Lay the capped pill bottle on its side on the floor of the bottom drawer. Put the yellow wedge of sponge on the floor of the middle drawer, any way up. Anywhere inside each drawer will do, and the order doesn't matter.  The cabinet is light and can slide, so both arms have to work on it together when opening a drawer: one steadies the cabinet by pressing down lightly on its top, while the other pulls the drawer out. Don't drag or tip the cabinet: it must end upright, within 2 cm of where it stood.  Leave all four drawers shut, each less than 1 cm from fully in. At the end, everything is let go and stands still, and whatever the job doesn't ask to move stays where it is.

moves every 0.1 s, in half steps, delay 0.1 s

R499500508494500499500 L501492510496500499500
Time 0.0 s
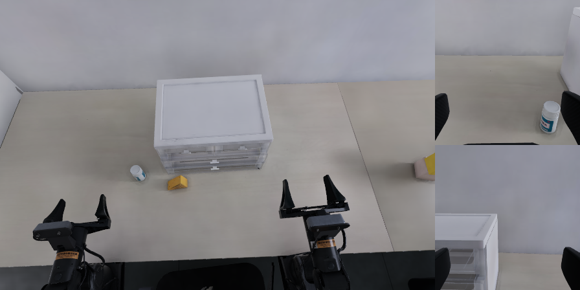C563 R556650306489490599599501511099 L409668298487521597599502513099

R498502516488500499500 L500482518490502497500
R496506537473500497500 L518480546482508488500
R494506553463500496500 L535478570477516477500
R490522548461498493491 L574506573475524463500
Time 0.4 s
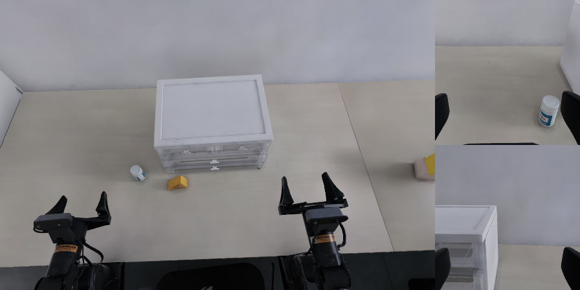C563 R556652309489500599599502511099 L410669301490532594600501510099

R484538534463494493491 L601534564476528451500
R480556517463490491473 L619558550474524453488
R477564507463488491478 L624566541471518459488
R478562501467488490476 L611556535477510475486
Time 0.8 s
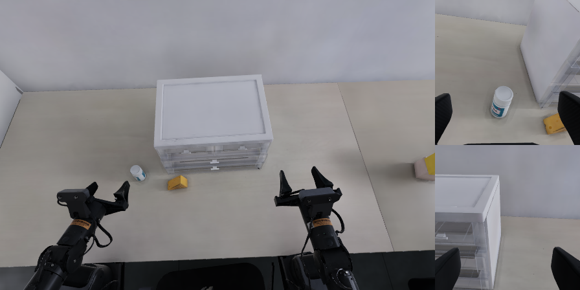C563 R554659314487523597599501513075 L426676311516547587597478495091

R486538500479490493486 L579548522481498496491
R486534500481490492493 L578556527479492511495
R486530500483490494500 L587570521481486525495
R486534498483490496500 L607578517482482532500
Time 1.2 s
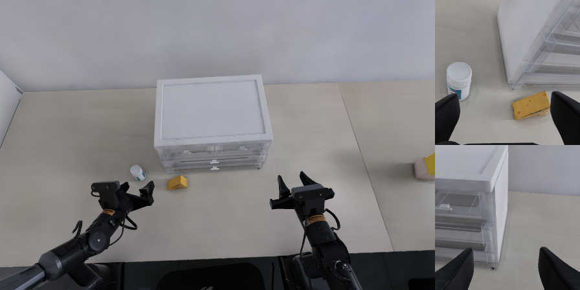C563 R551667313483537591598500518056 L443687314520559578596473495079

R490524497488492498500 L598568508491478537500
R492518499492492499500 L587558501497474539500
R494514499494494499500 L562544496502476530500
R498508500 L544532495505480524500
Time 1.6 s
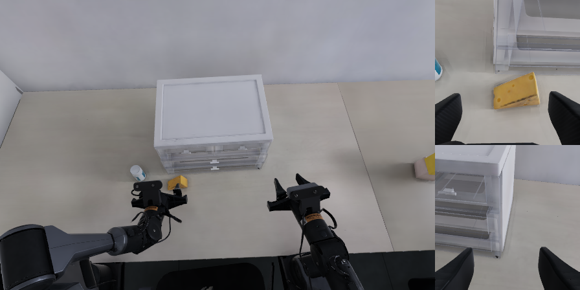C563 R550671313481542589598500521056 L459699315500567574600493507076

R498506500 L520516498504488514500
R500504500 L508506499503494508500
R500504500
R500504500
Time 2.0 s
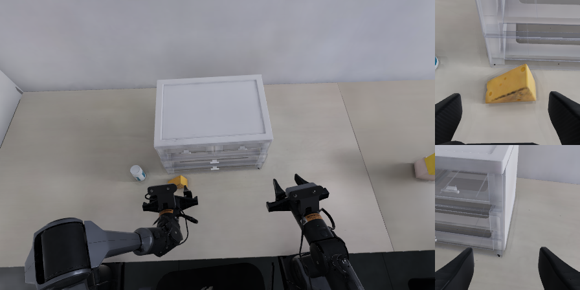C563 R549671313480543588597500522056 L463702315490566575599500513076

L504500501
L504500501
hold
hold
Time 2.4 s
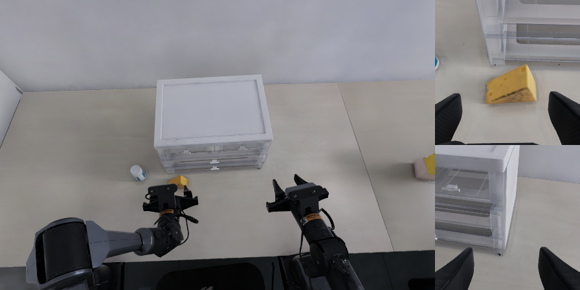C563 R549671312480543588597499523056 L463702315490565575599501513076

hold
hold
hold
hold
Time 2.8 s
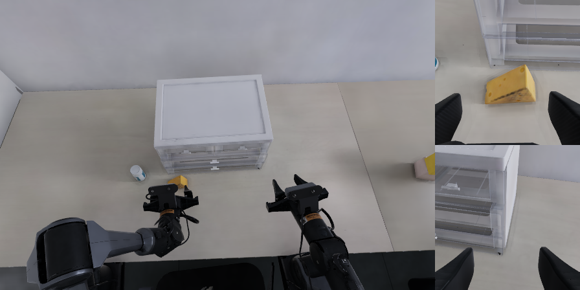C563 R549672312480544588597499523056 L463702315489565575599501513076

hold
R500498500500500500500 L503516512506498501509
L509534521510496501509
L512548533514494500515
L513550541516494498510
L507546541512496499505
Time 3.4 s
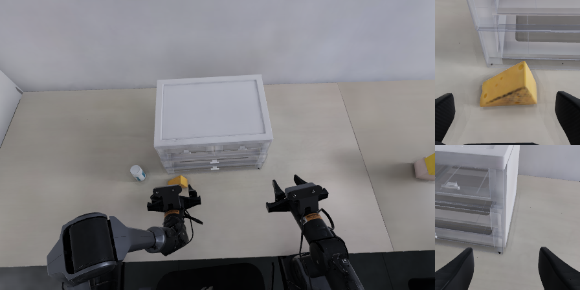C563 R549672312480544587597499523056 L464708317486561578599503515091

L499542542508498497500
L495536539
L494532535
L497520525
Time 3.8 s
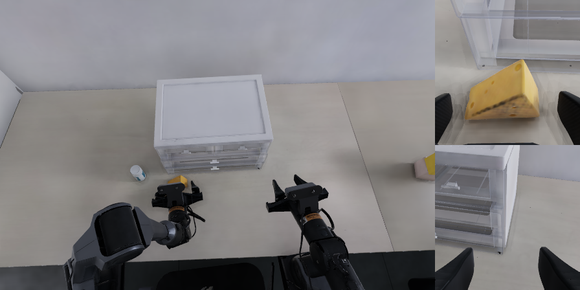C563 R549672312480544587597499523056 L465716323485558580599503516093

L498510516
L499504508500498498461
L499502506500498498461
L499502504500498498475
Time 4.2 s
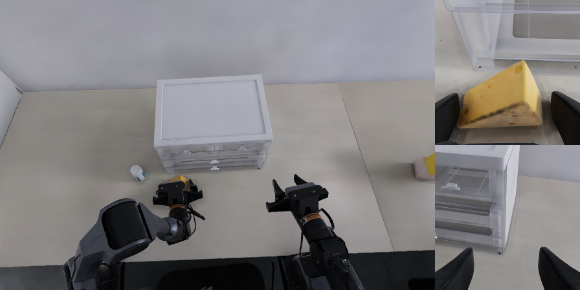C563 R549672312480544587597499523056 L465718325486558580599502516070

L497502504500498498494
L496502484
L496502466
L496502448
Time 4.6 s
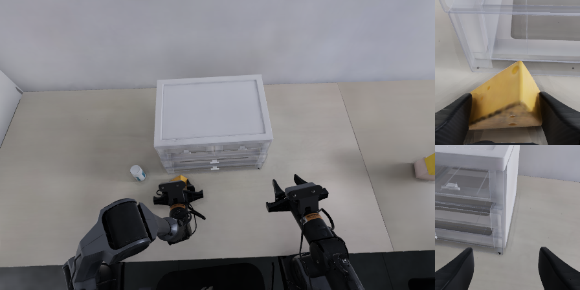C563 R549672312480544587597499523056 L465718325486558580599502515056

L494504434
L492504436
L493504440
L489502461
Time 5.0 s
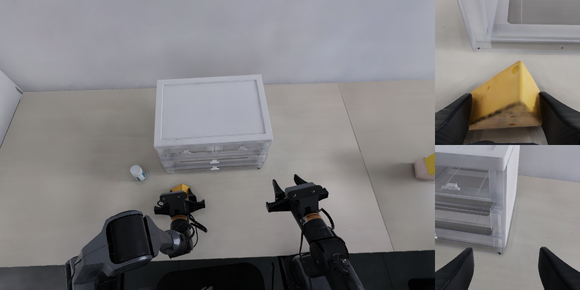C563 R549672312480544587597499523056 L467718316487557581599502515056

L489500477
L489498489498496498534
L489498493498498498534
L489498495498498498521
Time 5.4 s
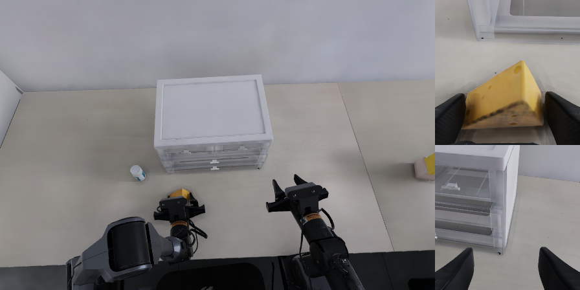C563 R549672312480544587597499523056 L467718313486557581599502516078

L491496495
L492476497
L492456497
L495428505492516503500
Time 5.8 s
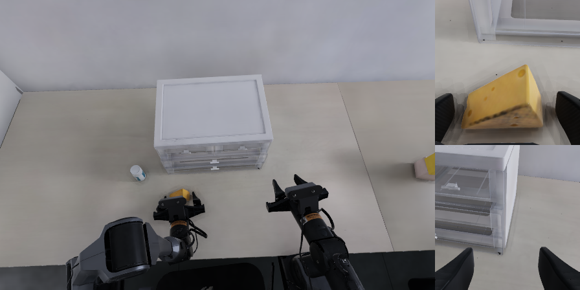C563 R549672312480544587597499523056 L467716313486557581599501516089

L496410515485532506500
L494436519473554509500
L494470517467570510500
L502496504465584512493
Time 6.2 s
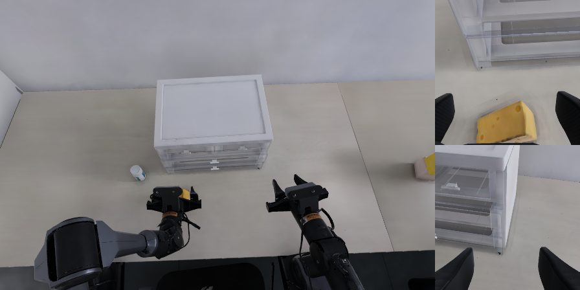C563 R549672312480544587597499523056 L466703316499564577600503499089

L511504493467590510493
L516498482474592515491
L513494474478592519495
L500490470485592526494
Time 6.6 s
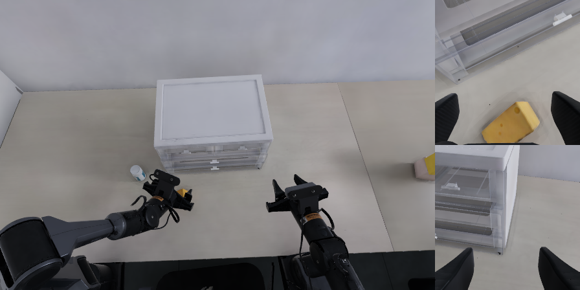C563 R549672312480544587597499523056 L468703317526576559589505454080

L494484470490590530500
L489478473494588535500
L481476474497584539500
L475478477499570538500
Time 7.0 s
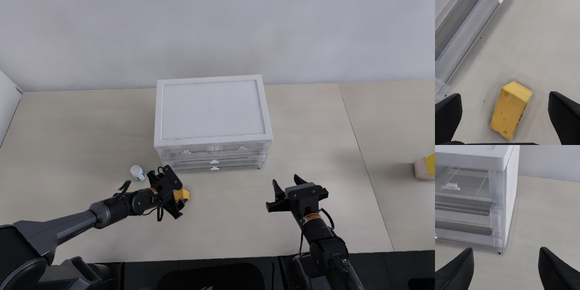C563 R549672312480544587597499523056 L468700313538585538554513417076

L471480477498558536500
L476484483497542529500
L478488487499532522500
L483492492500518514500
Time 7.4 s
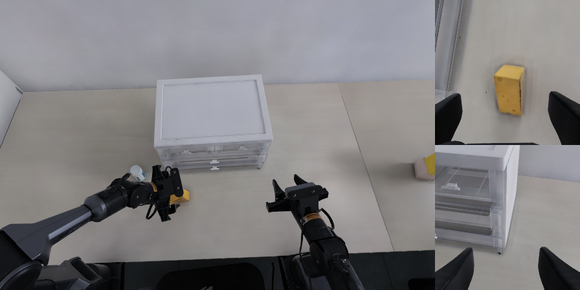C563 R549672312480544587597499523056 L465698311532591526522520404076

L487494496499508508500
L492494497
L494494497
L494494497
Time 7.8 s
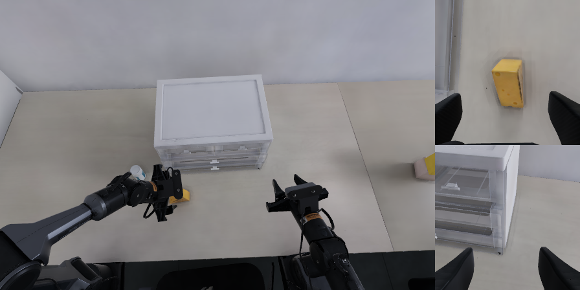C563 R549672312480544587597499523056 L464697310530592525515521403076

L494494497
L494494499
L494494499
L494494497
L492496497
L492496497
L494496497
L494496497
L500514502
L507532507
L513550510
L520558512
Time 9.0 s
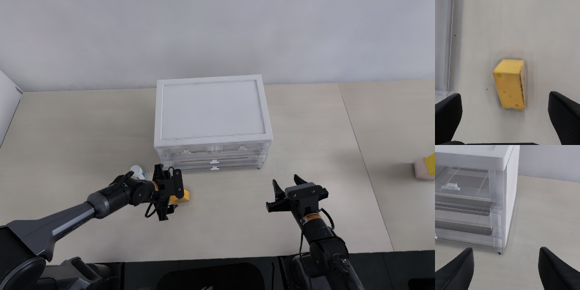C563 R549672312480544587597499523056 L465700311529592525515521403076

L517556508
L511554505
L506548503
L504546500
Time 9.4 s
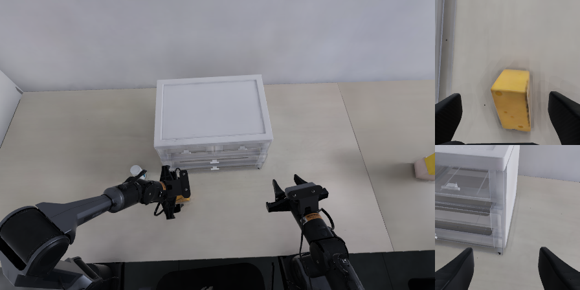C563 R549672312480544587597499523056 L468709314529592525515521404076

L501540496
L501532494
L499522492496500500460
L497514490496500500460
